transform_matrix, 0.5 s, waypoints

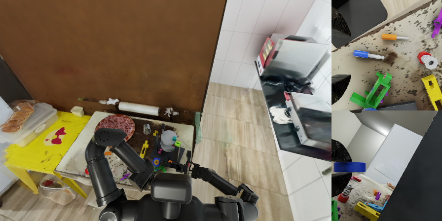R 364 58 139, 17 98 5, 49 -4 -87, 18. L 245 122 117, 24 -6 -97, 81 -53 24, 64. Camera -121 26 1207, 68 1 -73, 4 -100 2
right matrix: 0.858 0.486 0.168 0.364 -0.171 -0.038 0.984 0.058 0.485 -0.873 0.050 0.139; gripper: 0.018
left matrix: 0.530 0.813 0.242 0.245 0.844 -0.532 -0.063 0.122 0.078 0.238 -0.968 0.117; gripper: 0.064

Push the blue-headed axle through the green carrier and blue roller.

right matrix: 0.857 0.487 0.168 0.364 -0.172 -0.038 0.984 0.058 0.486 -0.873 0.051 0.139; gripper: 0.000
left matrix: 0.669 0.721 0.180 0.249 0.696 -0.693 0.189 0.096 0.261 -0.001 -0.965 0.071
